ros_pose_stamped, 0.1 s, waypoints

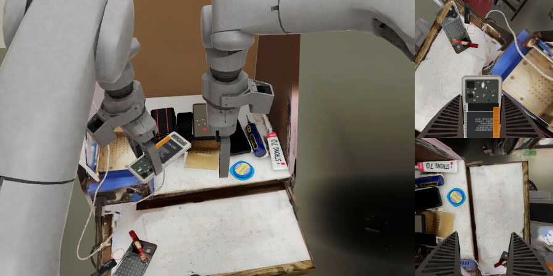R 495 1 251, 0 3 -100, -100 0 0, 94. L 532 182 203, 4 -9 -99, 77 64 -3, 69. Camera -64 49 906, 69 -2 -73, -5 -100 -2
right_pose: {position: {x: 0.4949, y: 0.0010, z: 0.2511}, orientation: {x: -0.709, y: 0.705, z: 0.010, w: 0.011}}
right_gripper: {position: 0.0941}
left_pose: {position: {x: 0.5322, y: 0.1820, z: 0.2026}, orientation: {x: 0.421, y: 0.905, z: -0.035, w: 0.036}}
left_gripper: {position: 0.0694}

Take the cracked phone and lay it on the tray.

right_pose: {position: {x: 0.4943, y: 0.0007, z: 0.2509}, orientation: {x: -0.709, y: 0.705, z: 0.010, w: 0.011}}
right_gripper: {position: 0.0954}
left_pose: {position: {x: 0.5242, y: 0.1755, z: 0.2051}, orientation: {x: 0.493, y: 0.868, z: -0.045, w: 0.043}}
left_gripper: {position: 0.0632}
